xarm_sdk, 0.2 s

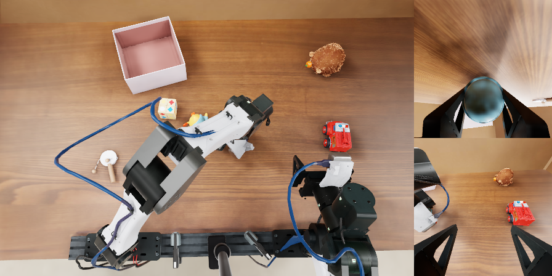R 206 -250 128, 89 2 -46, 0 -100 -5, 92. L 323 8 30, 27 38 -88, -79 61 2, 48. Camera 62 29 780, 30 -1 -95, -2 -100 0
right.set_servo_cartesian([206.1, -250.0, 127.8, -173.4, -62.7, -6.0])
right.set_gripper_position(850)
left.set_servo_cartesian([323.4, 7.7, 30.1, 178.9, 27.8, -128.1])
left.set_gripper_position(446)

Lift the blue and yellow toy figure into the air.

right.set_servo_cartesian([206.2, -250.0, 127.9, -173.3, -62.7, -6.1])
left.set_servo_cartesian([310.8, -17.8, 68.5, 187.7, 17.3, -102.6])
left.set_gripper_position(290)
